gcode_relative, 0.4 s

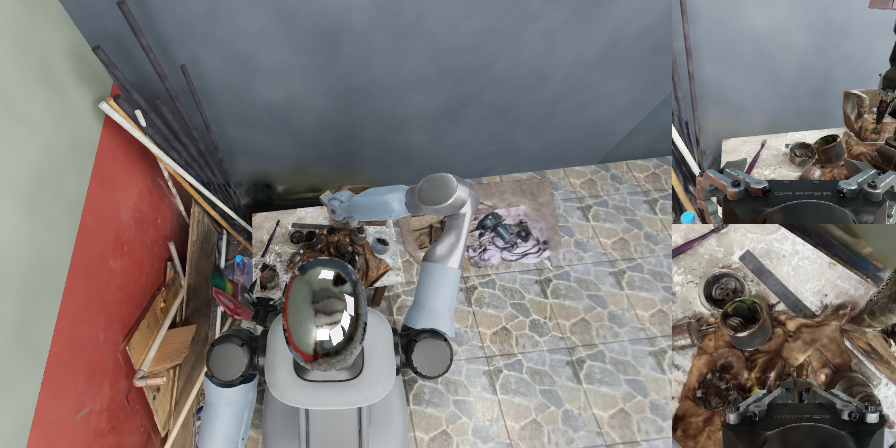R 482 -18 116, 15 8 -99, 64 -77 4, 5. L 292 206 160, 95 -15 -28, -15 -99 2, 103. Camera -121 -19 1339, 47 0 -88, -1 -100 -1

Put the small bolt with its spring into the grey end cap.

T1 G91 G1 X26.2 Y90.9 Z-1.5 A2.9 B-2.8 C9.6 S0.0
